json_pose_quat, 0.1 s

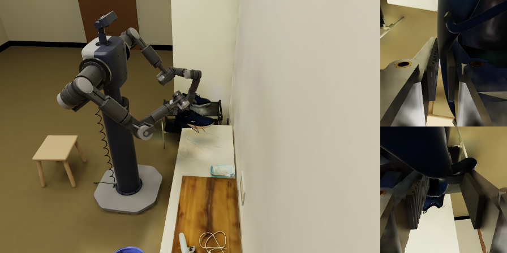R 370 172 224, -15 60 -78, -99 -9 12, 30. L 426 216 201, -29 8 -95, 19 -97 -14, 7. Camera 723 -1500 1331, -12 80 -59, 99 15 0
{"right": {"position": [0.370, 0.172, 0.224], "rotation": [0.177, -0.684, 0.650, 0.279], "gripper": 0.030}, "left": {"position": [0.426, 0.216, 0.201], "rotation": [0.056, -0.982, -0.107, 0.143], "gripper": 0.007}}

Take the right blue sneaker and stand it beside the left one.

{"right": {"gripper": 0.032}, "left": {"rotation": [0.056, -0.982, -0.107, 0.142], "gripper": 0.000}}
